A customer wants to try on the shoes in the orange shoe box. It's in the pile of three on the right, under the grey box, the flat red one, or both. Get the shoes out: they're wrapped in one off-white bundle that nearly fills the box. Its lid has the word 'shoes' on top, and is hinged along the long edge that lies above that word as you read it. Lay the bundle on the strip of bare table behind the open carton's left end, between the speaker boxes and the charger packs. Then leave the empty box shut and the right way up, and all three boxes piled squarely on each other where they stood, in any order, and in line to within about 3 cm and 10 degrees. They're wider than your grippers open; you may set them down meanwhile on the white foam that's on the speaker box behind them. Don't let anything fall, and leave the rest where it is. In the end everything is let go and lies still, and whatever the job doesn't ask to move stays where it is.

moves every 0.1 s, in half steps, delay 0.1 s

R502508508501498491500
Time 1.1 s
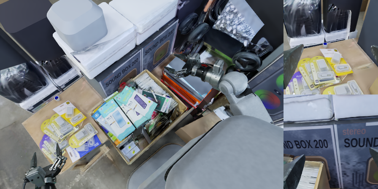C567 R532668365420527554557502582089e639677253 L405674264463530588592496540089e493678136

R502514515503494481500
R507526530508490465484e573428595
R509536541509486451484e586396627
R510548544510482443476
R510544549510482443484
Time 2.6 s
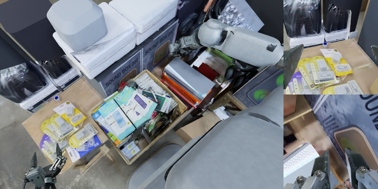C567 R537693391460588526466460585022e644615323 L405674264463530588592496540089e493678136

R510534537502456463481
R510534537502458463485
R511528528501468472493
R506518520500480481500
R507512511501492491500
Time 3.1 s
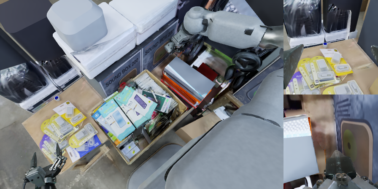C567 R539700398479596516429473566000e628605336 L405674264463530588592496540089e493678136

R502506504
R503504499
R501504498
R501504498
hold
hold
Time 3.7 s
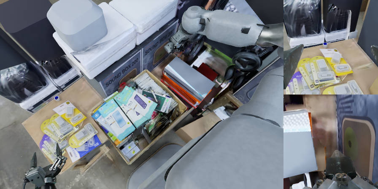C567 R539701399481597516427475564000e626604338 L405674264463530588592496540089e493678136

hold
R501516498498500496500
R501530498494500494500
R504558498490500489500
R506580499486500484500
R514582490487500483500
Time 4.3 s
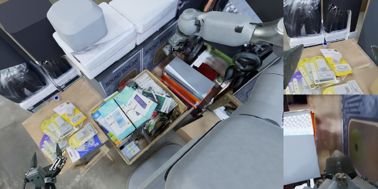C567 R539709398486598511426482565000e621603340 L405674264463530588592496540089e493678136

R523572486491500485500
R539544468494502491500
R552522455
R560506446
R566506435
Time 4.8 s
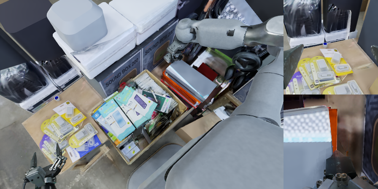C567 R547720393494600507425491566000e619605342 L405674264463530588592496540089e493678136

R553504446
R535504459
R514482481505500508500
R501460494511500516500
R500436496529502530514
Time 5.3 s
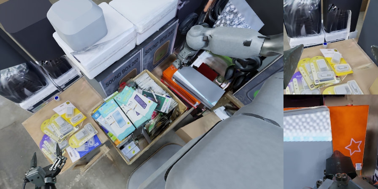C567 R556719384491599509425487565000e635611330 L405674264463530588592496540089e493678136

R501418494542502538508
R519432462546506540506
R538450446549508538500
R558468426543506534508
R574478416537506528509
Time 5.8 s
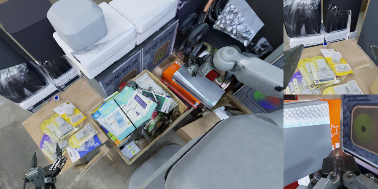C567 R563704380465581547437443552008e659634288 L405674264463530588592496540089e493678136

R592486414533504518524
R602494406528502513519
R614500401524502510530
R618502402522500509521e422438305
R625508402519502507531
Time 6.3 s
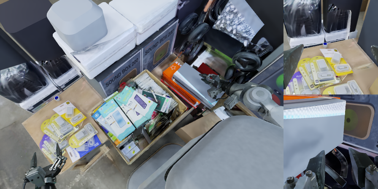C567 R584699358451556567447420528040e654634228 L405674264463530588592496540089e493678136

R627510403520502506521
R621512406521500508535e454426434
R618516409520500510526e484426473
R597546421510496518518
R574566442505494529506
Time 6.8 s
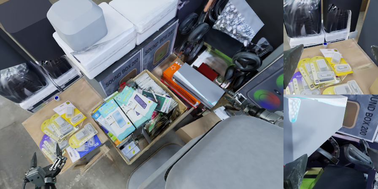C567 R610699335443535574455411508085e642622207 L405674264463530588592496540089e493678136

R543592473500490542500e568558595
R520612491493486550500e583580635
R505602496490484539500
R503578502492490528500
R504540505496496514500
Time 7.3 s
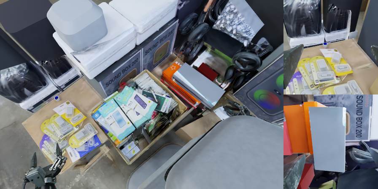C567 R617718329427513567488401506088e654635226 L405674264463530588592496540089e493678136

R502518504e509508527
Re509494515
hold
hold
hold
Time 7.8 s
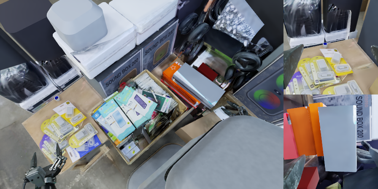C567 R617722329426511566492401507088e655640231 L405674264463530588592496540089e493678136

hold
R478498517506500506500
R455494531511500512500
R434496548509500513500
R429498557505500508500e505526534
R440494547e511510535
R450498530
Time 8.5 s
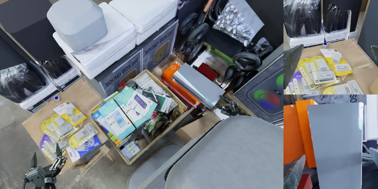C567 R606721339426503567498400502088e654646235 L405674264463530588592496540089e493678136

R474500515500500500460
R487498506502500501460
R496498500502500501460
R498500499500500500460
R497498501499500502460
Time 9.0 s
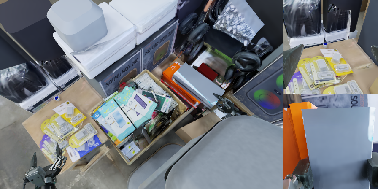C567 R601721342426502567498400502058e655647237 L405674264463530588592496540089e493678136

R497498501499500502460
R500498500500500500460
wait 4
R499476502
R499454502
R489416510
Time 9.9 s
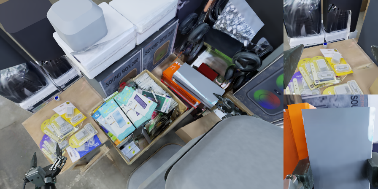C567 R601720341426504567498400503058e656644236 L405674264463530588592496540089e493678136

R480386521e523414498
R470366526505500503490e524402503
R463368524
R462368526503500502490
R465364530
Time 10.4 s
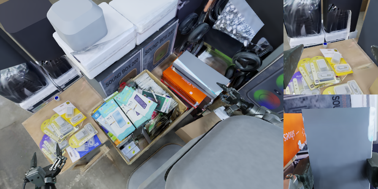C567 R596694347427504568498400503058e659625234 L405674264463530588592496540089e493678136

R464366527e498418492
R464366527504500500490e491424487
R462368526
R465366525504502500490
R465366525e479466466
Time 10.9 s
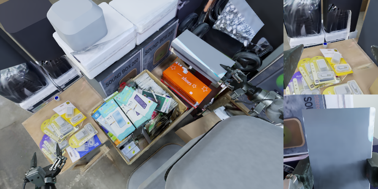C567 R589663354428503570499400503058e658607231 L405674264463530588592496540089e493678136

R463368524e479486461
R466364528506500501490
R466366528506500501490
R472404518e493506484
R479432511e498540477
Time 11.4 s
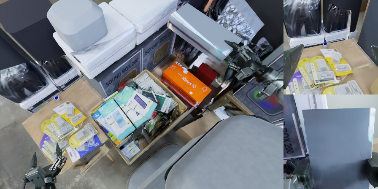C567 R581634361429503570500400504058e654598226 L405674264463530588592496540089e493678136

R493452507508502503490
R500472504508502503490
R502490501
R503490502
R503490502
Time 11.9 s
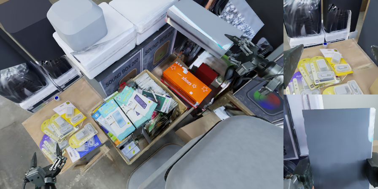C567 R579628362429502570499400502058e653603223 L405674264463530588592496540089e493678136

R503490502
R503492502
R502496501
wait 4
R485500517
R466500531
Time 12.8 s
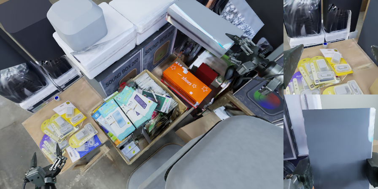C567 R579627363430501571500400501058e654604225 L405674264463530588592496540089e493678136

R430502555e545566583
R402502573e554584621
R386488580503494502490
R385494579502494501490
R389502584
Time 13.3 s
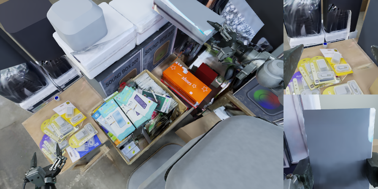C567 R562627380431501572500400501058e663615251 L405674264463530588592496540089e493678136

R389502584e497528678
R389504584e480524674
R390500585
R398504580503496499490
R407508574
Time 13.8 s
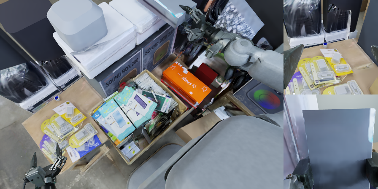C567 R536628403430501571500400501058e661619291 L405674264463530588592496540089e493678136

R440522547
R469534523
R490536508
R496532502
R497514498501500498530
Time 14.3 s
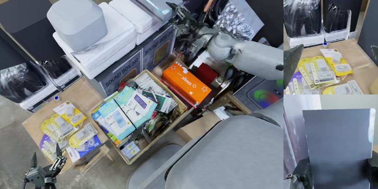C567 R526633411429500571500400500058e654617308 L405674264463530588592496540089e493678136

R497506498501500498529
R497506498499498497526
R495510497498498496510
R498512499
R498508499
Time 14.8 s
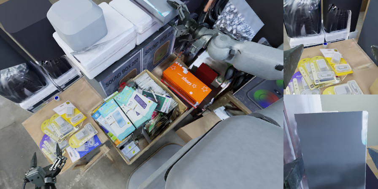C567 R526634411429499571500400499086e654617309 L405674264463530588592496540089e493678136

R498508499
R498506499
R500504500
hold
hold
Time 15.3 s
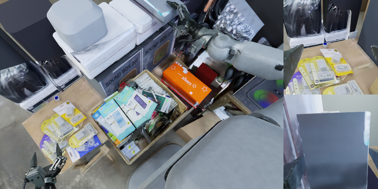C567 R525634411429500571499400500086e655617307 L405674264463530588592496540089e493678136

hold
R530502471
R557502443
R582502422
R590500410
R594518415495504497500
R594536422491506492500
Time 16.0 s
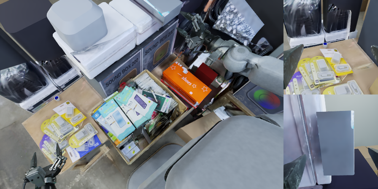C567 R542636395429501570498400501086e663617284 L405674264463530588592496540089e493678136

R590558429485506486489
R590570436483508482489e499490367
R585576435483508482492e490498373
R580574432484510488500
R571578429485510490500
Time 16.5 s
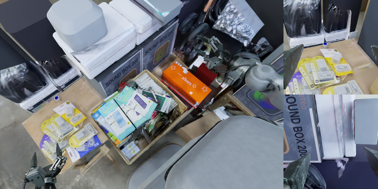C567 R564652378434520572485402514076e664614251 L405674264463530588592496540089e493678136

R564586424486508491500e468496393
R557590420490508494500e464514392
R554586421492512497500
R549588418491512499500
R549592415489510498500
